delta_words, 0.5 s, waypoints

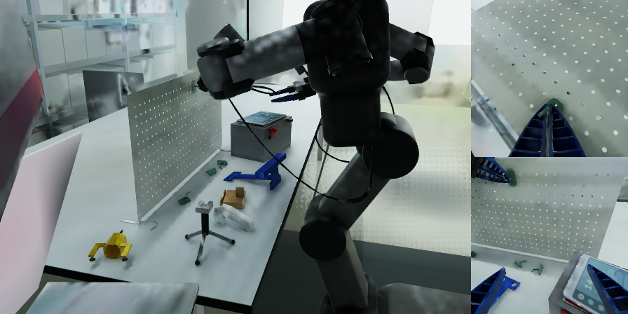R 145 313 1513, -97 26 2, 2 0 100, 102. L -127 244 1407, -46 53 71, -22 71 -67, 3. Camera 575, 0 34 94, 100 0 0

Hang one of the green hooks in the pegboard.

L left 3 down 4 away 1 tipaway 1 ccw 1 tipright 1 close 3
